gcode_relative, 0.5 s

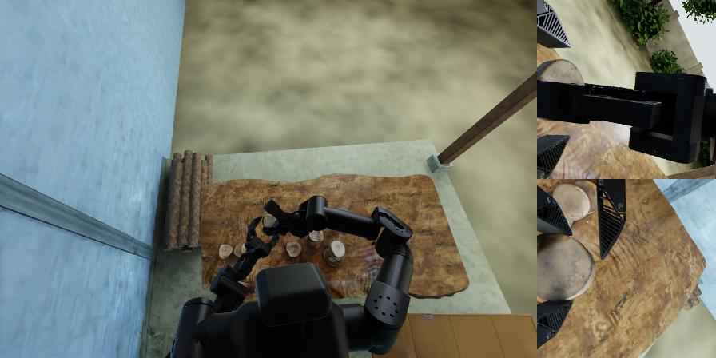R 397 15 188, 32 38 -87, 76 -65 0, 72. L 391 14 199, 81 -49 -31, -59 -69 -42, 95. Camera 68 45 1310, 44 -3 -90, -6 -100 0

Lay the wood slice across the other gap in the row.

T1 G91 G1 X-0.6 Y-0.1 Z-0.8 A0.1 B0.0 C0.0 S56.4
T2 G91 G1 X6.9 Y-4.9 Z-3.0 A0.0 B0.0 C0.0 S53.5
